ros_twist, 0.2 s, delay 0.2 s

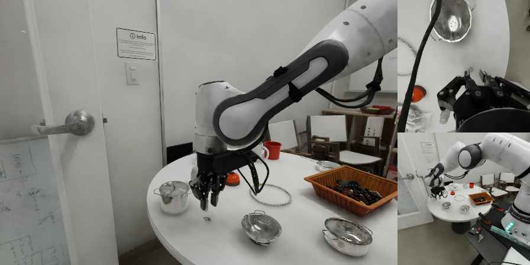R 729 222 59, -1 1 -100, 19 98 1, 30. Camera 430 639 403, 61 -75 -25, -78 -63 1

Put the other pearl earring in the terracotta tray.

twist: {linear: {x: 0.002, y: 0.001, z: -0.001}, angular: {x: 0.00, y: 0.00, z: 0.00}}
gripper: {position: 0.031}
